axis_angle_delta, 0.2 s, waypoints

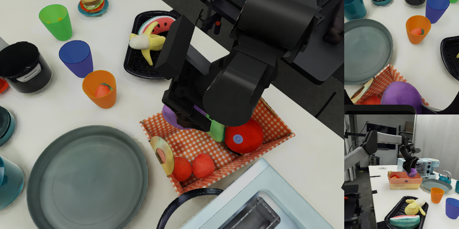R 527 90 137, 39 -52 -76, -83 -56 -4, 56. Camera 698 233 556, -31 -34 -89, -75 66 1

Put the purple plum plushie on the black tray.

position: -1.1 -1.0 3.4; rotation: 0.52 -0.39 -0.76 5.3; gripper: 4.5
